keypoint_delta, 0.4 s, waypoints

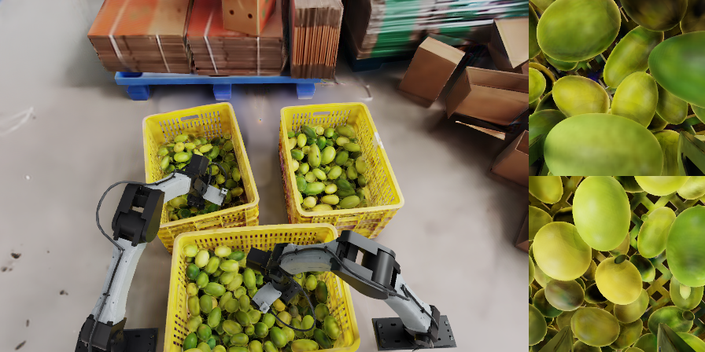R 69 1044 229, 4 98 -19, -71 16 69, 52. L -209 1071 611, 11 93 34, -32 36 -88, 82. Camera 1163, 1 84 54, 100 -2 0

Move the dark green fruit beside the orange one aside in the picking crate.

R500553492496502503503500497 L500500500499501496502498504
